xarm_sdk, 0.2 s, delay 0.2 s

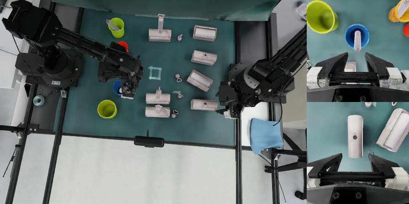R -132 -293 83, -1 43 -90, 100 0 0, 65. L -91 114 127, -1 25 -97, 100 -1 -1, 40. Camera -315 -9 901, 20 1 -98, 8 -100 1
right.set_servo_cartesian([-131.7, -292.6, 83.4, -179.7, -25.4, 90.0])
right.set_gripper_position(832)
left.set_servo_cartesian([-91.3, 113.5, 127.2, -179.2, -14.4, 89.3])
left.set_gripper_position(514)

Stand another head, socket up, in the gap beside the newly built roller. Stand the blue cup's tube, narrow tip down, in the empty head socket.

right.set_servo_cartesian([-127.6, -288.5, 56.3, -180.2, -25.3, 90.7])
right.set_gripper_position(846)
left.set_servo_cartesian([-88.6, 122.4, 102.1, -179.7, -14.1, 89.2])
left.set_gripper_position(516)
